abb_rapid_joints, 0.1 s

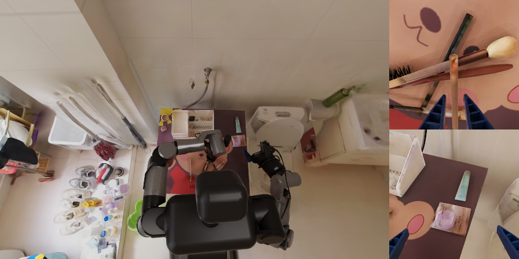R joints 17 -22 -32 -143 122 -72 72, 343 -301 166, 78 25 -57, 29 -96 -2, 101. L joints -92 15 -82 -76 86 75 -42, 329 -88 53, -1 -1 -100, 78 -63 0, 20. Camera 36 49 1273, 37 -2 -93, -7 -100 -1
T_ROB_R: MoveAbsJ [17.1,-21.9,-31.9,-143.0,122.3,-71.7,71.5], vmax, fine, tool0;
T_ROB_R: g_MoveTo 101.0;
T_ROB_L: MoveAbsJ [-91.9,15.0,-82.0,-75.8,85.7,75.0,-42.0], vmax, fine, tool0;
T_ROB_L: g_MoveTo 19.9;

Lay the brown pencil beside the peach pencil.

T_ROB_L: MoveAbsJ [-90.6,14.0,-83.0,-74.6,84.7,73.7,-41.6], vmax, fine, tool0;
T_ROB_L: g_MoveTo 20.4;
